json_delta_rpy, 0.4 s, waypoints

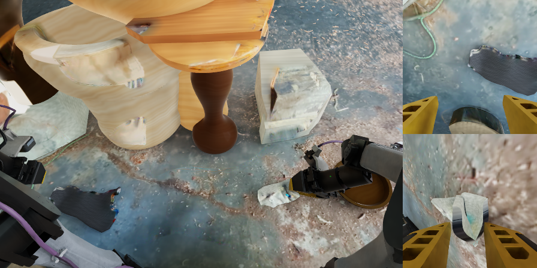R 256 -205 36, 6 64 -77, -1 -77 -64, 34. L 217 547 171, 7 11 -99, 7 -99 -11, 70. Camera -4 13 712, 56 9 -82, 5 -100 -8

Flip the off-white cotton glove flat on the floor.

{"right": {"position": {"x": -2.2, "y": -17.0, "z": 23.0}, "rotation": {"roll": -9.2, "pitch": 0.6, "yaw": 8.0}, "grip": 0.37}, "left": {"position": {"x": -0.2, "y": -0.4, "z": 0.2}, "rotation": {"roll": 0.2, "pitch": -0.3, "yaw": -0.2}}}
